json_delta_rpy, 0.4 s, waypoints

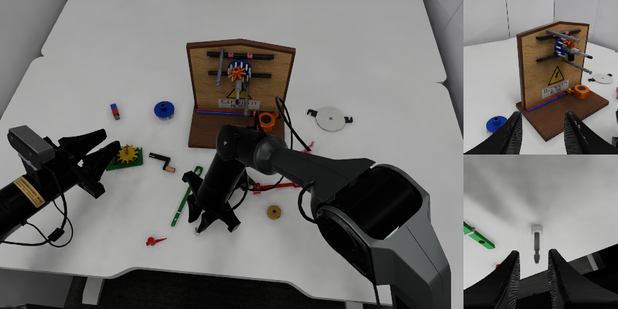R 228 46 47, -37 33 -87, -67 -74 0, 20. L 296 204 219, 82 -54 -17, -55 -84 0, 31. Camera 16 -43 702, 50 5 -87, 10 -99 0

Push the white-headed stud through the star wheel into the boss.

{"right": {"position": {"x": -11.2, "y": 7.2, "z": -21.9}, "rotation": {"roll": -0.6, "pitch": -0.1, "yaw": 3.9}, "grip": 0.21}, "left": {"position": {"x": 0.2, "y": 0.2, "z": 0.2}, "grip": 0.32}}
